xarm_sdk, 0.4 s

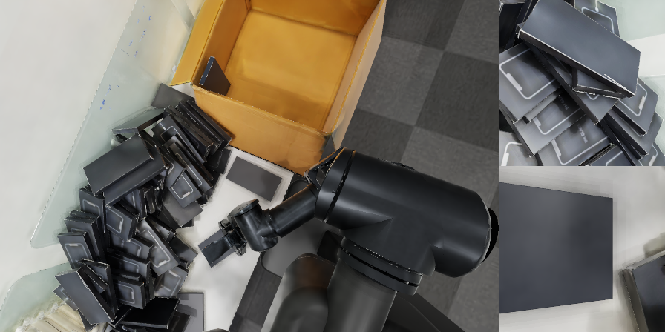R 251 53 4, 28 45 -85, 85 -53 0, 97. L 354 324 283, 77 -22 -59, -29 -96 -1, 107. Camera 107 -203 851, 21 -3 -98, -91 -38 -18
right.set_servo_cartesian([250.6, 53.1, 4.0, 179.8, -32.1, 58.2])
right.set_gripper_position(775)
left.set_servo_cartesian([354.0, 324.3, 283.4, -178.6, -53.6, -17.8])
left.set_gripper_position(850)

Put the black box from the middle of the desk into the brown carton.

right.set_servo_cartesian([250.8, 52.4, 6.1, 179.7, -32.0, 58.3])
right.set_gripper_position(424)
